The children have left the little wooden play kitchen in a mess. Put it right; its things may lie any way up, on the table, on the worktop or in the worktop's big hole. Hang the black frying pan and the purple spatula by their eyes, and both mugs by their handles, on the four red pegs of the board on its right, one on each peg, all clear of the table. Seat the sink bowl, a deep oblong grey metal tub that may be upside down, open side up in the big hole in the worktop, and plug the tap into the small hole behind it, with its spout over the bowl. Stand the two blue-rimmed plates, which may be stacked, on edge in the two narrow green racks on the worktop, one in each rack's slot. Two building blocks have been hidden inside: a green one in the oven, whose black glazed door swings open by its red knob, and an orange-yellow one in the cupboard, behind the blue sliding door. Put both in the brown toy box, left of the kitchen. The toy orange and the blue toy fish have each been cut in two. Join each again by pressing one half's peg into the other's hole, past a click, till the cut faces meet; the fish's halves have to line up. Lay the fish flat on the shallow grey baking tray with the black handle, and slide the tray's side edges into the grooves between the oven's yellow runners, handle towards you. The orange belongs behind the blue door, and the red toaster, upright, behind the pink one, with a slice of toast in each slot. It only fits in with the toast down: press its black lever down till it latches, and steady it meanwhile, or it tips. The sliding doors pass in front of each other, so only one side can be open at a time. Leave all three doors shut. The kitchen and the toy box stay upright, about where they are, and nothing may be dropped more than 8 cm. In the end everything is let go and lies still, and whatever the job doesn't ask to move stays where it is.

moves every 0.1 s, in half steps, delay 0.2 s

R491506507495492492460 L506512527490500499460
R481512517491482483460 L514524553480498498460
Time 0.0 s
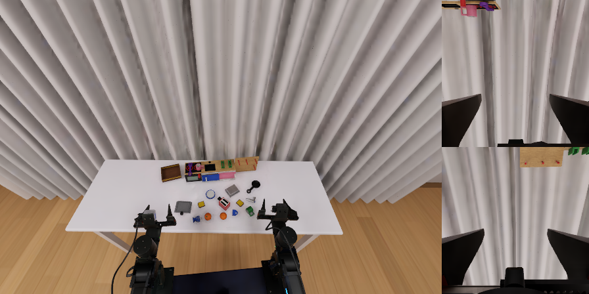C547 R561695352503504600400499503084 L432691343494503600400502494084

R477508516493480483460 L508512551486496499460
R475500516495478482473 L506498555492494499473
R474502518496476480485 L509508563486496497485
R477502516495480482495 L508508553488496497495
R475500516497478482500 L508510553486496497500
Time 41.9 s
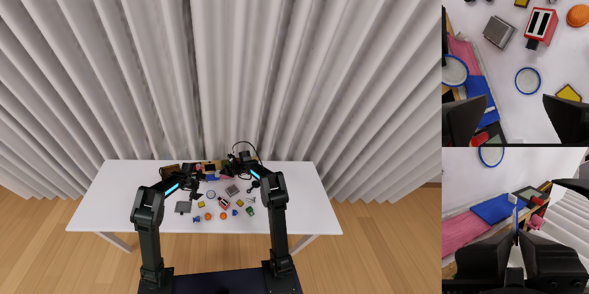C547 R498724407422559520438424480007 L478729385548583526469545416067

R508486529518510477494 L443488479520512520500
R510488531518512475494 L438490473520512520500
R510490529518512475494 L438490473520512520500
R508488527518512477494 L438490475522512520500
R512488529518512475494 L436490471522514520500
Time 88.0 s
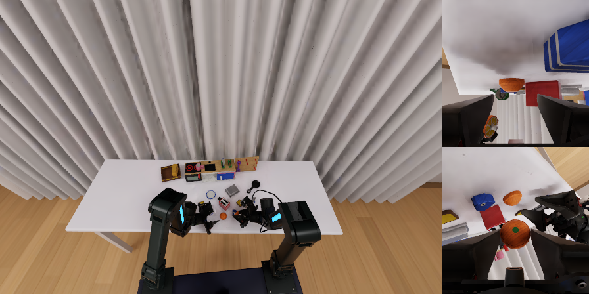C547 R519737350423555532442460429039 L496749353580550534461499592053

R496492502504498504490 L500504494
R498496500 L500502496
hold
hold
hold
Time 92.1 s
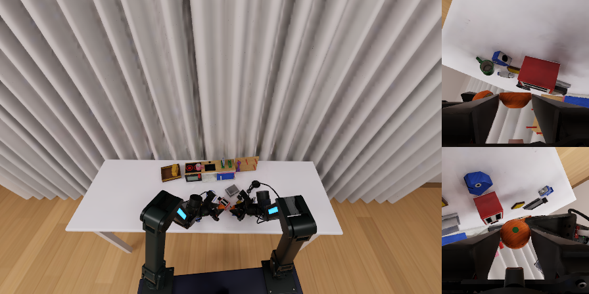C547 R514734357419553526449458425039 L501738361577551538441534573039

R478502520496492500490 L482486531467474487490
R478502522496494500490 L482486529467474487490
R476504522496494500490 L482488531467474485490
R476504522496494500490 L481490533467474485490
R476504522496494500490 L481492533467474485490
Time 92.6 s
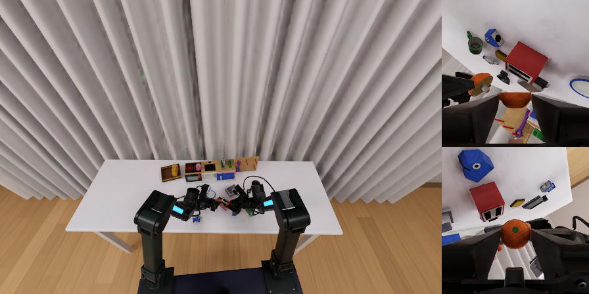C547 R509734363418554520453456423039 L496735368573554541432555548039

R476506522494494500490 L479494532467474487490
R476508522494494502490 L480498530467474487490
R478508522494494502490 L480500530465474487490
R478508522496494500490 L482502529465474485490
R476508520496492500490 L482504531467474485490
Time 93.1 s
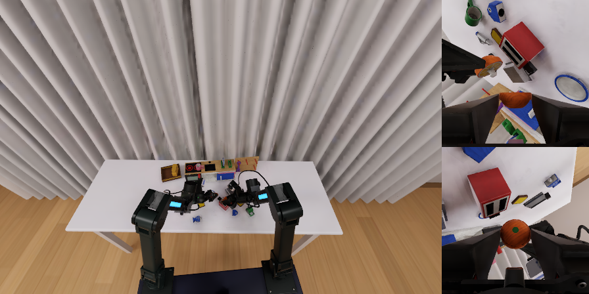C547 R504735370417554515456454423039 L492733376570557542432571518039

R476510520496492500490 L484506529467474487490
R476510520496492500490 L484506527467474487490
R478512520496492500490 L484510525467474487490
R478514518494492500490 L484514523467472487490
R487512509496494500490 L489510515479482490490
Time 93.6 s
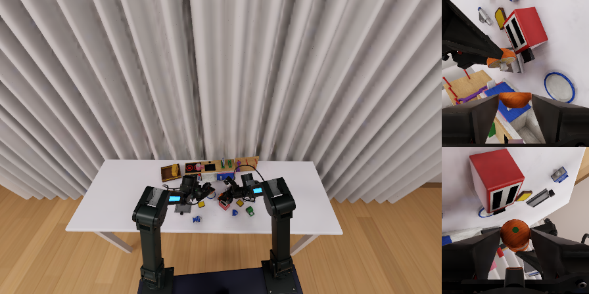C547 R498737376416554510460452422039 L488734383568561541439578486039

R488510505496494500490 L491508513483484493490
R485510509496492500490 L493510513483484493490
R485510511496492500490 L493510513481484492490
R492510501 L493508509486488495490
R492508499 L493506507488490497490
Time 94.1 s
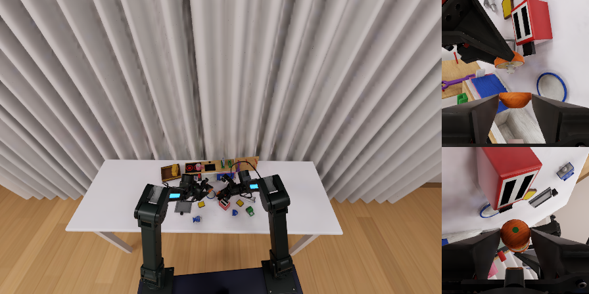C547 R495739380416554505463450422039 L486736386567563540448578464039

R490508503498496500490 L495510508488490495490
R487508507 L495512510486488495490
R489510507498494500490 L493512509486486495490
R492508503498494500490 L495506510488490495490
R494506500 L495506508494494500490
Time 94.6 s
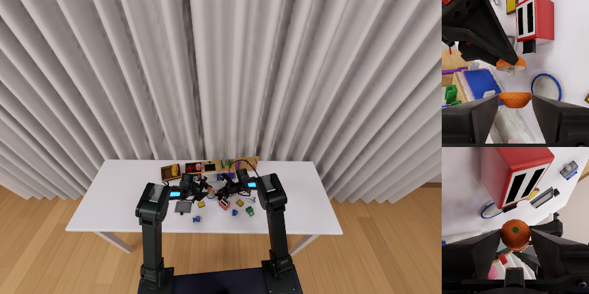C547 R493740382416554503465449421039 L485738387566564539454575452039

R496504496 L498504504
R496504496 L498502502
R498504496 L498502504
R498504496 L498502504
R498502498 L498502502
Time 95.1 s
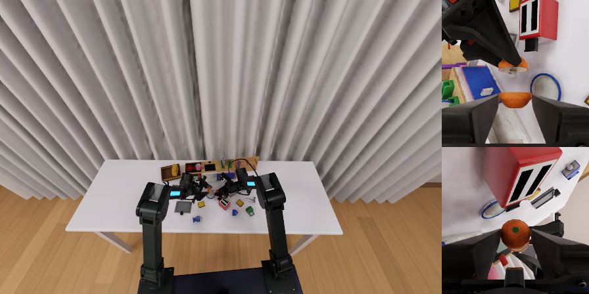C547 R493741383416554501466449421039 L485738388566565539457574449039

hold
hold
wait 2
R488496505498500498490
R477494510
R481496509
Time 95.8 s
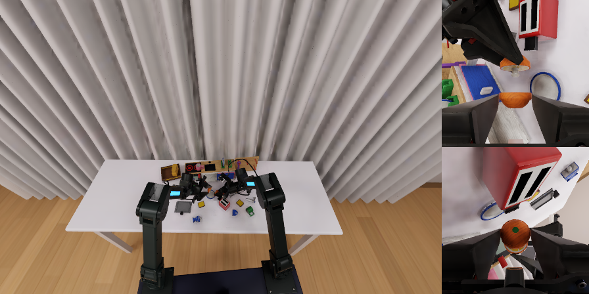C547 R492741383416554500467448421039 L484739388565565539457574448039

R489502507
R491502509498504496490
R487502511
R487500511
R493502509
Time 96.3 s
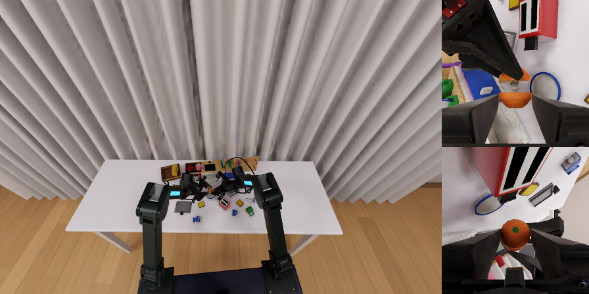C547 R488739384416554499467448421039 L484739388565565539457574448039

R493500509 L510500495
R491498509 L517500491
R493498509 L517500491
R489496511 L517498491498504496490
R485494513 L517498489498506494490
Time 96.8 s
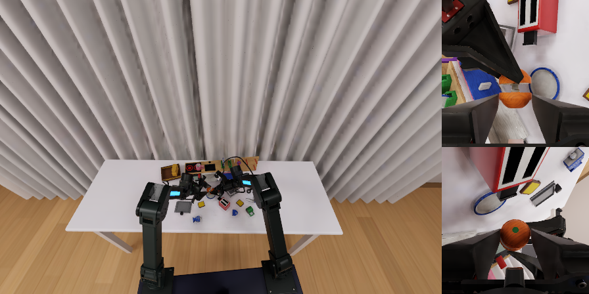C547 R486740385417555499466447422039 L483739389563566541457573448039

R485494509 L517498487496506494490
R489494507 L519496485496508494490
R489494507 L521496484496508494490
R489492507 L521496486496508494490
R489492507506500502490 L519496485496508494490
